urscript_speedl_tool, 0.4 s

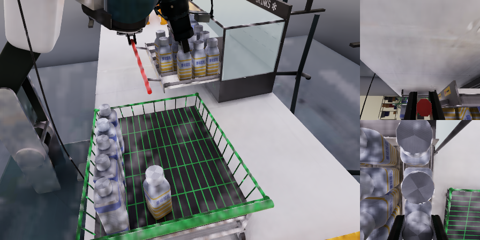R 3 338 812, 20 98 6, 28 0 -96, 36. L -239 445 1133, 15 82 -55, 96 0 27, 15. Camera 575, -2 63 77, 100 3 0

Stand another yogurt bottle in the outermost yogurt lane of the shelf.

speedl(in_tool([0.001, -0.001, 0.001, 0.00, 0.00, 0.00]), a=5) # right
rq_move(0) # right
speedl(in_tool([0.000, 0.000, 0.000, 0.00, 0.00, 0.00]), a=5) # left
rq_move(255) # left
